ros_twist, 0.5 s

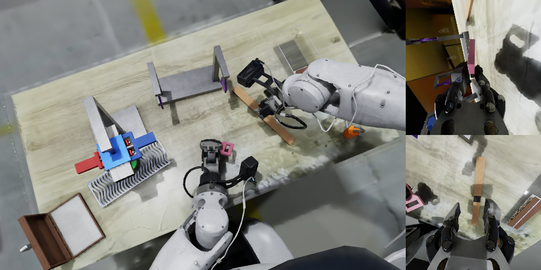R 435 -301 92, 28 18 -94, 41 -91 -5, 53. L 397 -118 64, 83 -38 -41, -37 17 -91, 8. Camera 219 -15 908, 24 -11 -96, -40 -91 0

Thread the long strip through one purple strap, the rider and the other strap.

right_twist: {linear: {x: 0.025, y: -0.011, z: -0.028}, angular: {x: -0.05, y: -0.04, z: -0.09}}
right_gripper: {position: 0.052}
left_twist: {linear: {x: 0.000, y: 0.000, z: 0.000}, angular: {x: 0.00, y: 0.00, z: 0.00}}
left_gripper: {position: 0.000}
